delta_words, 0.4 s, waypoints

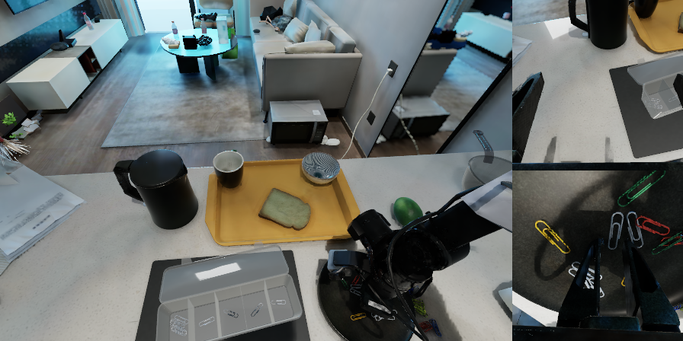R 241 547 137, 1 100 1, 40 -2 92, 16. L -285 288 -23, 7 26 96, 99 8 -9, 101. Camera 573, 0 74 68, 100 0 0

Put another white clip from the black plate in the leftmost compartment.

R right 1 down 8 near 1 tipnear 1 close 16 L down 3 tipaway 0
